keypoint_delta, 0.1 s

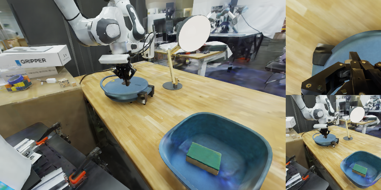R -102 272 635, 6 100 5, -94 4 33, 0. Camera 423, -3 48 88, 100 6 0

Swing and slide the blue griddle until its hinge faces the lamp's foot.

R540508473505499501500499510
